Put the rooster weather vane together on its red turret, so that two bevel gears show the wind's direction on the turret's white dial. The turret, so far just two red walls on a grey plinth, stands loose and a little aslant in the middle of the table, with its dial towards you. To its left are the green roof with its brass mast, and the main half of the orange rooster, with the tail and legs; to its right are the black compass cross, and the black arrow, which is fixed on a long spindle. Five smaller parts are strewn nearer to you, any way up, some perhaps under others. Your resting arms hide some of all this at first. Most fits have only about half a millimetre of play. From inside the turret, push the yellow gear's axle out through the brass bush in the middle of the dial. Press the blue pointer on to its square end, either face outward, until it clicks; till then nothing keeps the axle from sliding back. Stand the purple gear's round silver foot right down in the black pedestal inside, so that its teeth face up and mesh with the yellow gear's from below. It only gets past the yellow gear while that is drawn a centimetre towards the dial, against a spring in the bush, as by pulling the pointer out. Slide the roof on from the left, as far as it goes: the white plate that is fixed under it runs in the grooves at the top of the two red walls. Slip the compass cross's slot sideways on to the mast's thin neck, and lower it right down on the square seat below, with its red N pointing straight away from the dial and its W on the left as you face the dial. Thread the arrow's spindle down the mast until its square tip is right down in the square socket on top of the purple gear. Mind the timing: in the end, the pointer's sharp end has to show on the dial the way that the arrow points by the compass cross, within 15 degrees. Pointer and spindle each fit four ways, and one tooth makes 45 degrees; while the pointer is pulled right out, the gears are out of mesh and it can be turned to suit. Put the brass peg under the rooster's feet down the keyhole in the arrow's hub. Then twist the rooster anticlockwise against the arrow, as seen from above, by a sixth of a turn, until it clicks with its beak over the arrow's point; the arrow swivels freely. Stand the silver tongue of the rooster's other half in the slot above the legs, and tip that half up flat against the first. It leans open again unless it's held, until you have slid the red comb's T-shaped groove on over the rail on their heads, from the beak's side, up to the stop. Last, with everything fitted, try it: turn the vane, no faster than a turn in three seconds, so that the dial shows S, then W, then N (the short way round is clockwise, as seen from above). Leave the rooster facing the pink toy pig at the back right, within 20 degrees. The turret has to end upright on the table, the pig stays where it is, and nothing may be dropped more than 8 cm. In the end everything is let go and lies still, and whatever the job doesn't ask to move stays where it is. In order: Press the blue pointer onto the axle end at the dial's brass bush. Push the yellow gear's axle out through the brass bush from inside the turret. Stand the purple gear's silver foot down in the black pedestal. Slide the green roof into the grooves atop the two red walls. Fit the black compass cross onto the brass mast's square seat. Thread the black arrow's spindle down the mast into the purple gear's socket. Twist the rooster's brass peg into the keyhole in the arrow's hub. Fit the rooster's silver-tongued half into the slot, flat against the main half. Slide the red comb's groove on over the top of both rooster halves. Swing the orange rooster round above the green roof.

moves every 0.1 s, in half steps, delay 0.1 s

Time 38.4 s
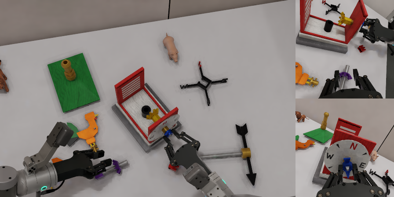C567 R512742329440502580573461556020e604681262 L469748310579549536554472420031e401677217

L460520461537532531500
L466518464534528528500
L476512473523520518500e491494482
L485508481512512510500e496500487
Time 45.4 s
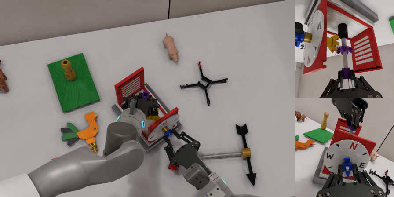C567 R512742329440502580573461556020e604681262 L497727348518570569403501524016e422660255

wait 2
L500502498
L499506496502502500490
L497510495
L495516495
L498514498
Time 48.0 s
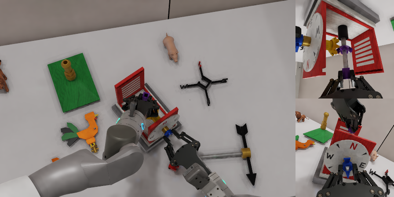C567 R512742329440502580573461556020e604681262 L497729348519569570403501525016e422660255

L499496494
L499494496
L498490500
L498492500
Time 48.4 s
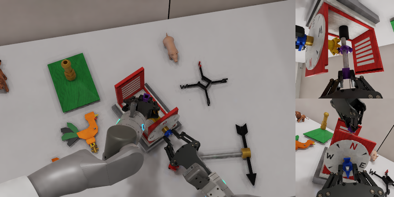C567 R512742329440502580573461556020e604681262 L498727347519570569403501525016e422660255

hold
hold
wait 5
L500506502504498501490
L500510502508498499490
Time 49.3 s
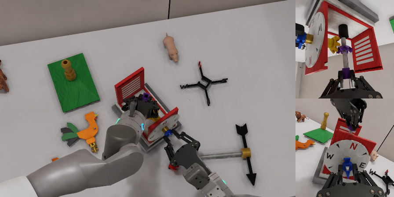C567 R512742329440502580573461556020e604681262 L497727347518568571403500524016e421660255

L503514496
L501512494
L500506500
L500506500
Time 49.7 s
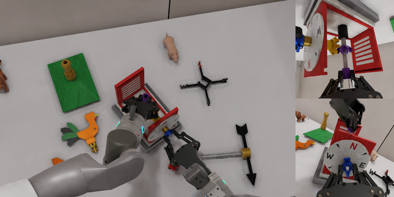C567 R512742329440502580573461556021e604681262 L497728347518567572403500524016e421661254

L502506500
L504504499
L502504498
L503506496
L501506496
L501506496
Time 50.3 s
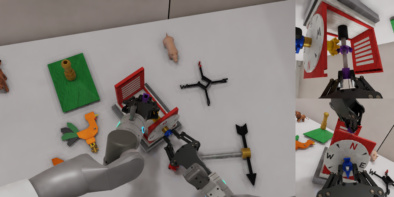C567 R512742329440502580573461556021e604681262 L497729347518567572403500524016e422661254

L498506498
L498506498
L500510498
L500516498
L502514498
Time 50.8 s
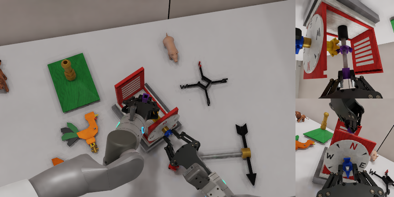C567 R512742329440502580573461556021e604681262 L497730347518567572403500524016e422662254

L500508498
L500504498
L500504498
L500504498
L500504498
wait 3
L500508500
L500514500
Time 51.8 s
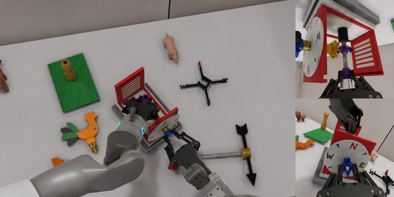C567 R512742329440502580573461556021e604681262 L497731347518567572403500524016e422662254

L500518502
L502518502
L502514502
L500510502
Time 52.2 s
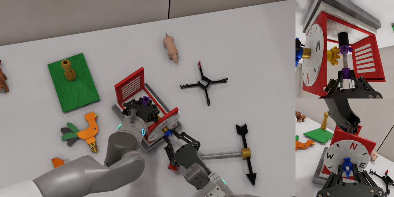C567 R512742329440502580573461556021e604681262 L497734347518567572403500524016e423663255

L500506500
L500506500
L500506498
L500506498
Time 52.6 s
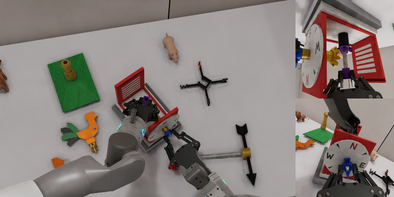C567 R513742329440502580573461556021e604681262 L497734348518567572403500524016e423664255

L500506498
L500506498
L500506498
L500506498
L500506498
L500506498
L500506498
L498506498
L498506498
L500502498500500500514
L500500500500500500512
L500500500500500500510
L500494502
L500494502
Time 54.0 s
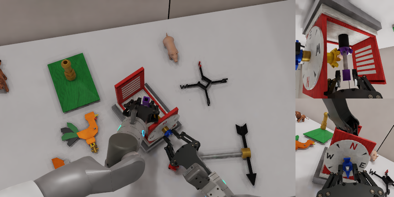C567 R513742329440502580573461556021e604681262 L497735347518567572403500524027e423664255

L500494502
L499496504
L500496502
L500496502
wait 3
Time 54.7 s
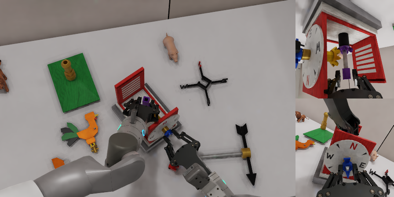C567 R513742328440502580573460556021e604681262 L497734347518567572403500524027e422663254

hold
R502500500505500495490 L496490489
R502500500508500489490 L494480479
R500500500516500480490 L488464465
R500500500521500471490 L484452454
R500500500516500476490 L465462480504504499500
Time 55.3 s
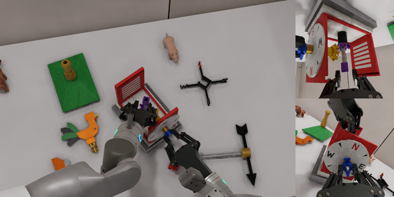C567 R513742328440502580566444551020e603681263 L494728341518567572403500524027e417661251

R500500500511500486490 L450478509506506499500
R497500504505500493490 L413494542506506499500
R492500509 L394500561509508497500
R490500512 L373504573510504500500
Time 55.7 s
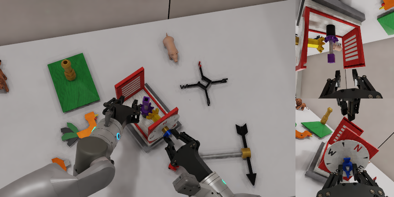C567 R512742329440502580562438548020e603680264 L478724349525562575405501531027e409657245

R490500512 L375504574510506500500
R492498509e499506496 L375506574510506500500
R497498504e501506494 L371510573510504500500
R500500500 L385524565508506499500
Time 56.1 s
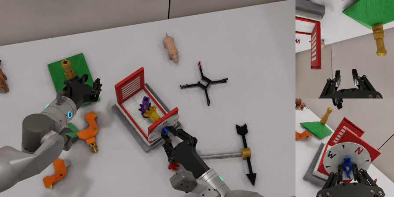C567 R511742330440502580562438548020e602681264 L457725362531556577407501537027e408656244

L399534557506506499500
L430532539
L453524524502500500500
L484512511
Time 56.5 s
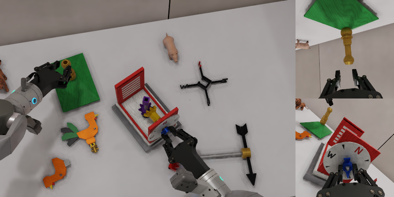C567 R511742330440502580562438548020e602681264 L442729371534552578408500540027e411659247

L491510503
L502504498
L502504498
L502504498
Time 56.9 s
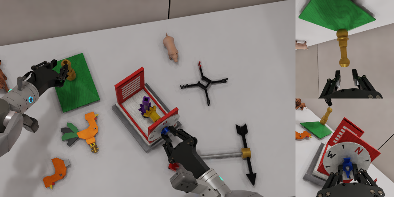C567 R511742331440502580562438548020e602681264 L441730372534553578408500540027e412660248

L500504498
L502504498
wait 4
R500500500500500500514
R500500498500500500512
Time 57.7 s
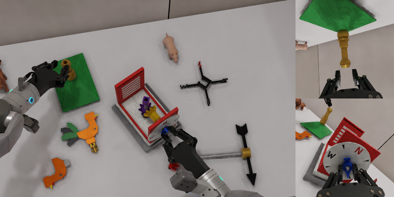C567 R511742331440502580562438548022e602681264 L441730371534553578408500540027e412660248

R500500498500500500509
hold
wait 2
R508500491 L500510500
R515500484 L500520502
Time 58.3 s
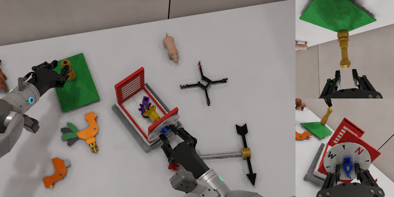C567 R512742329440502580562438548031e604680263 L441731372534552578408500540027e414661248

R528502466 L502538502
R537500454 L501550504
R529504460 L505544509500500502500
R519504473 L505532515
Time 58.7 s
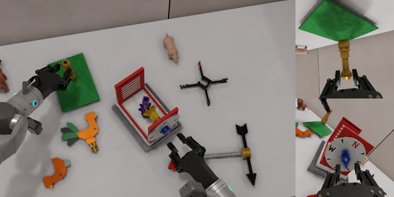C567 R517742323440502580562438548031e608680261 L442739373534553578408500540027e418665251

R511500486e515504482 L507518517
R505502495e513506484 L505514517
L502506511500498500473
L501500504500498498473
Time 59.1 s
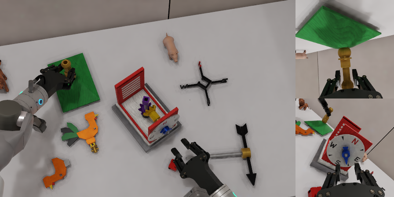C567 R518742321440502580562438548031e610680259 L443742376533553578408499540015e424668253

L500498500500500498485
L500498500500500500487
L500498502500500500487
L500498500500500500487
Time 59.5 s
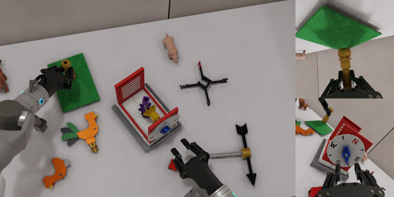C567 R518742321440502580562438548031e610680258 L443742376533553578408499540014e425668254

hold
hold
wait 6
L500484502
L500468502
